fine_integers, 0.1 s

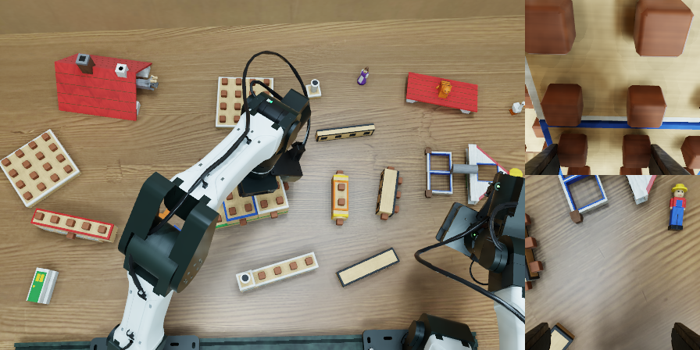R 189 -318 172, 37 -20 -91, -49 -87 0, 64. L 317 61 74, -5 25 -97, -98 -21 0, 45. Camera 34 36 906, 34 -1 -94, -3 -100 0
18935,-31829,17234,28742,-7458,6297,6419,31727,6120,7358,-23049,18599,2961,4485

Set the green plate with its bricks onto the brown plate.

18934,-31830,17234,28740,-7457,6292,6344,30208,6377,4308,-23246,18866,4321,0
